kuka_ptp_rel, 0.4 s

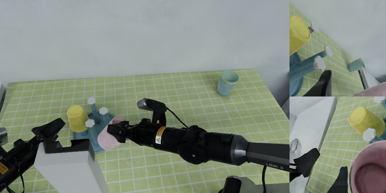R joints 56 63 -29 9 -4 41, 192 -25 220, 51 74 -45, 32 -64 -69, 75. L joints -40 28 -8 -22 -10 -40, 192 154 242, 79 -60 -13, -21 -46 86, 100. Camera -130 -55 727, 65 -7 -76, -10 -100 0

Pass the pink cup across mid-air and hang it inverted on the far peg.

R: PTP_REL {A1 -2.46, A2 -2.54, A3 3.12, A4 -14.61, A5 -8.11, A6 27.94}
R: GRIP(62.0)
L: PTP_REL {A1 -5.70, A2 4.44, A3 -2.26, A4 8.08, A5 -3.55, A6 -19.78}
